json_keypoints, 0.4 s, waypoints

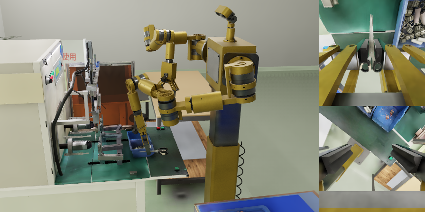R 273 -104 261, 6 6 -100, 64 -77 0, 82. L 404 168 77, -23 -1 -97, 0 -100 1, 12. Camera 513 1776 917, -10 -93 -34, -99 10 0
{"right": {"points": [265.0, -111.0, 380.9, 240.4, -64.9, 261.5, 305.1, -143.4, 261.1]}, "left": {"points": [430.8, 168.9, 194.1, 403.7, 152.2, 77.4, 403.6, 183.8, 77.1]}}

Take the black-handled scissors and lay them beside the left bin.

{"right": {"points": [266.6, -110.5, 378.7, 242.2, -64.4, 259.1, 307.2, -143.2, 259.2]}, "left": {"points": [429.5, 169.3, 178.1, 402.3, 156.9, 61.3, 402.2, 179.8, 61.2]}}
